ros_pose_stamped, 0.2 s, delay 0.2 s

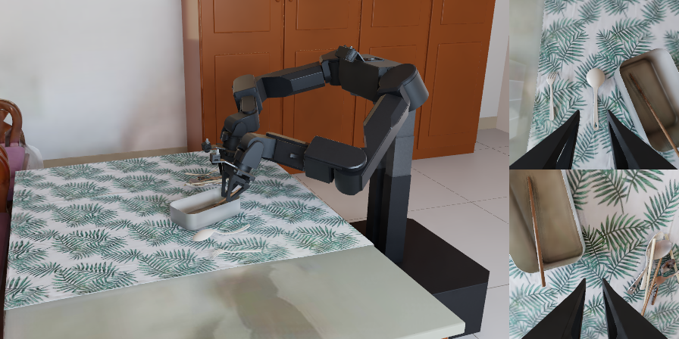R 500 -76 98, 24 0 -97, 15 -99 4, 24. L 573 183 127, 50 5 -87, 3 -100 -4, 40. Camera 1042 1681 782, -33 -88 -34, -94 35 0
right_pose: {position: {x: 0.5003, y: -0.0756, z: 0.0984}, orientation: {x: 0.990, y: 0.077, z: 0.121, w: 0.011}}
right_gripper: {position: 0.0238}
left_pose: {position: {x: 0.5733, y: 0.1833, z: 0.1270}, orientation: {x: -0.966, y: -0.009, z: -0.258, w: 0.022}}
left_gripper: {position: 0.0396}

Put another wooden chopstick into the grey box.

right_pose: {position: {x: 0.4726, y: -0.1112, z: 0.1054}, orientation: {x: 0.988, y: 0.046, z: 0.146, w: 0.006}}
right_gripper: {position: 0.0241}
left_pose: {position: {x: 0.5732, y: 0.1833, z: 0.1269}, orientation: {x: -0.966, y: -0.009, z: -0.258, w: 0.022}}
left_gripper: {position: 0.0409}
